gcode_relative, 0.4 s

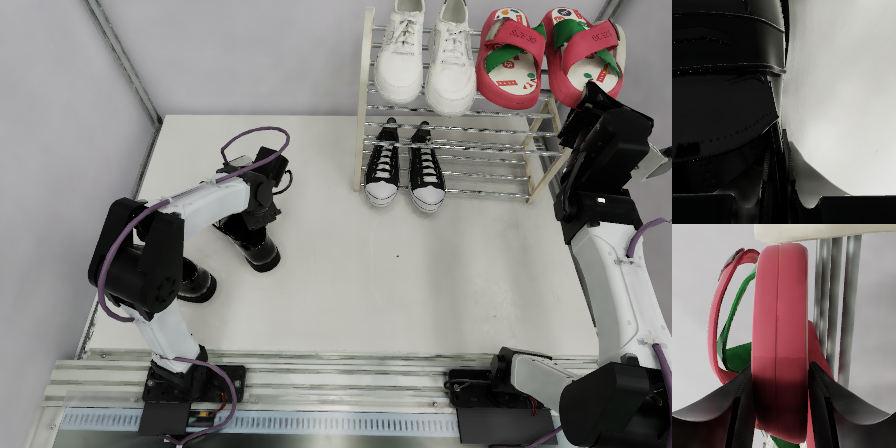R 404 -398 405, 86 -51 -3, -2 2 -100, 28. L 360 210 59, 41 27 -87, 53 -85 -1, 5. Camera -119 15 861, 51 1 -86, 2 -100 -1

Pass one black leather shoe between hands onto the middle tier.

T1 G91 G1 X0.2 Y-0.2 Z-12.0 A0.0 B-0.1 C-0.1 S0.0
T2 G91 G1 X-0.3 Y-0.1 Z-0.3 A0.0 B0.2 C-0.1 S0.0
